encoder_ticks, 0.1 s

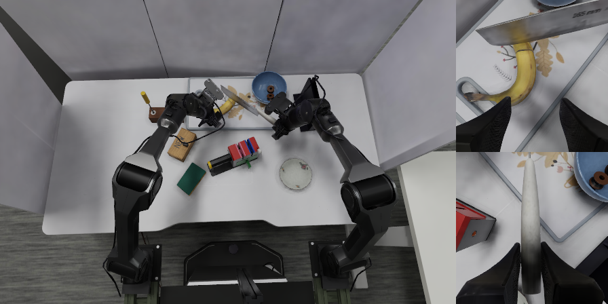R joints 15 114 -87 13 53 -41, 424 -152 121, 19 27 -94, 76 -65 -3, 19. L joints -18 130 -105 -22 47 44, 490 65 97, 29 -38 -88, -79 -61 0, 52. Camera 59 30 998, 30 -1 -95, -2 -100 0
2222,3347,1054,2193,2654,1585,19,1839,3530,856,1803,2583,2550,52

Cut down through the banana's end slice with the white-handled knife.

2220,3350,1055,2203,2658,1586,0,1841,3632,729,1785,2600,2586,52
